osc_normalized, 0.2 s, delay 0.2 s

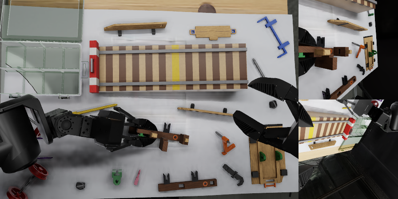R 327 -224 227, 51 75 -42, 74 -13 66, 69. L 251 -68 23, -15 -86 -50, -98 17 -1, 18. Camera 295 -1 699, 7 -10 -99, -1 -100 9

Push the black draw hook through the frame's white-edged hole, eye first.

[-0.045, -0.082, 0.027, 0.018, 0.066, 0.009, -0.48, 0.006, 0.036, 0.021, 0.000, 0.000, 0.000, 0.40]
